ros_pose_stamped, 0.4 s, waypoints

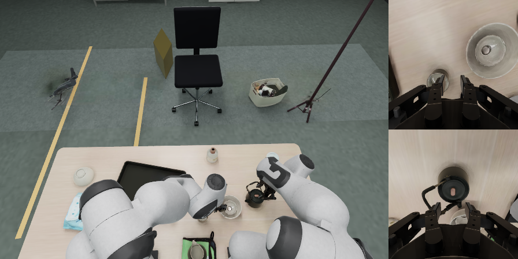R 283 -342 135, 0 31 -95, -100 -1 0, 45. L 218 -97 100, -2 -2 -100, -33 -94 3, 28. Camera -82 10 1206, 57 -3 -82, -4 -100 1
right_pose: {position: {x: 0.2827, y: -0.3416, z: 0.1349}, orientation: {x: -0.701, y: 0.696, z: 0.110, w: 0.108}}
right_gripper: {position: 0.0448}
left_pose: {position: {x: 0.2181, y: -0.0969, z: 0.1003}, orientation: {x: 0.986, y: -0.167, z: -0.008, w: 0.012}}
left_gripper: {position: 0.0285}

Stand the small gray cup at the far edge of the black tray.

right_pose: {position: {x: 0.2832, y: -0.3420, z: 0.1347}, orientation: {x: -0.703, y: 0.694, z: 0.110, w: 0.109}}
right_gripper: {position: 0.0450}
left_pose: {position: {x: 0.2021, y: -0.0522, z: 0.0683}, orientation: {x: 0.992, y: -0.127, z: 0.000, w: 0.000}}
left_gripper: {position: 0.0849}
